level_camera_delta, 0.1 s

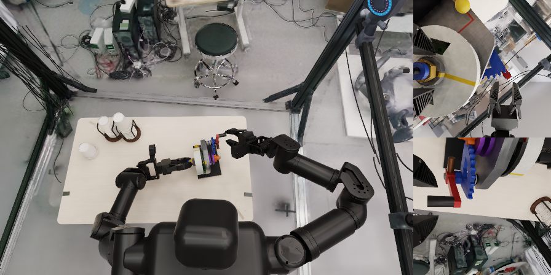R 97 1089 448, -60 66 46, -14 -65 75, 36. L -94 1198 352, 98 -1 18, 11 -76 -64, 43. Camera 1288, -1 93 38, 100 1 0

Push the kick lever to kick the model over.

R500500500500500500501 L500500499500500500501
